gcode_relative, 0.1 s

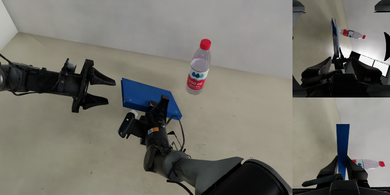R 409 35 99, 87 30 -40, 48 -26 84, 21. L 379 157 177, 36 -82 -44, 39 -29 87, 60. Camera 18 -54 691, 58 16 -80, 26 -97 0

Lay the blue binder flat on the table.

T1 G91 G1 X-0.4 Y-0.2 Z-3.6 A0.1 B0.8 C-0.1 S0.0
T2 G91 G1 X0.0 Y0.0 Z0.0 A0.0 B0.0 C0.0 S61.6
